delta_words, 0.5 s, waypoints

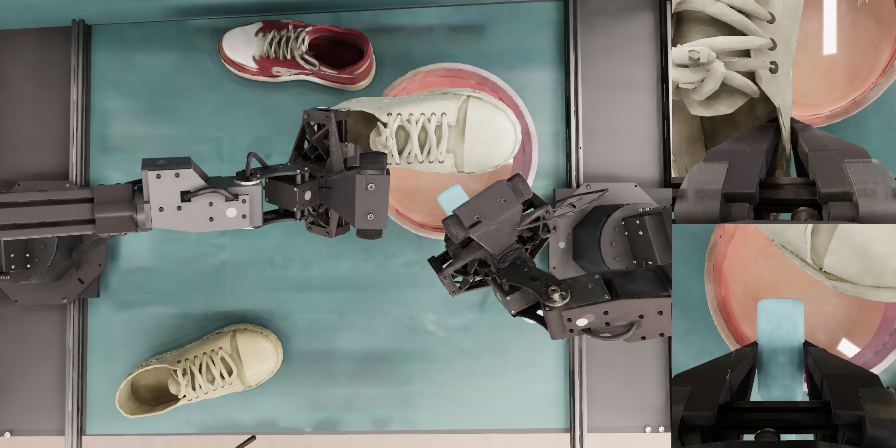R 174 667 34, -24 82 51, 83 -10 55, 31. L 39 655 108, 61 73 32, 1 40 -92, 3. Camera 854, 0 100 3, 100 0 0

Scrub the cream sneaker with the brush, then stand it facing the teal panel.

R right 47 up 7 away 49 tipnear 3 ccw 9 tipright 3 close 31 L left 45 up 12 near 19 tipaway 13 cw 7 close 3
